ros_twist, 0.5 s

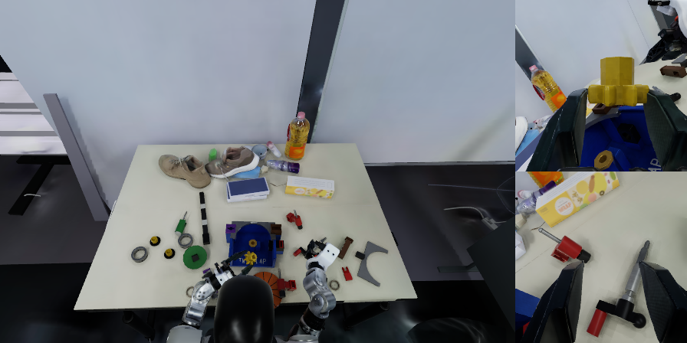R 351 -226 110, 92 -16 -35, -30 -86 -41, 40. L 257 9 168, 60 -77 22, -62 -62 -48, 39. Camera -84 -17 987, 66 2 -75, 7 -100 3

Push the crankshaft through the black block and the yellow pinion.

right_twist: {linear: {x: 0.034, y: -0.038, z: -0.038}, angular: {x: 0.11, y: 0.57, z: -0.35}}
right_gripper: {position: 0.041}
left_twist: {linear: {x: 0.000, y: 0.000, z: 0.000}, angular: {x: 0.00, y: 0.00, z: 0.00}}
left_gripper: {position: 0.000}
